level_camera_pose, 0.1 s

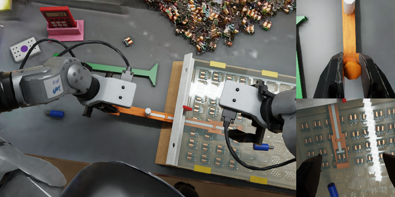R 175 617 113, -35 93 11, 33 1 94, 79. L -67 663 141, 45 89 -13, -23 -2 -97, 18. Camera 724, 0 97 23, 100 0 0
R544654278465593511533501594079 L483666285545589487477498403018

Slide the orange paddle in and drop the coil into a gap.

R544654278465593511533501594080 L484665287544589490478501403000
